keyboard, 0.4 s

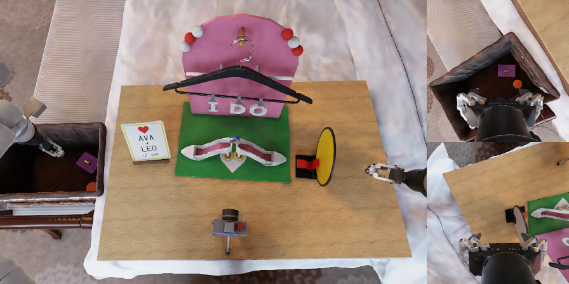R 416 742 235, -2 93 38, -96 -12 26, 100. L -573 922 401, -13 98 16, 86 19 -48, 101. Camera 1077, -2 91 41, 100 2 0

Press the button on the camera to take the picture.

R> d13 f4 w4 i1 e1 j1
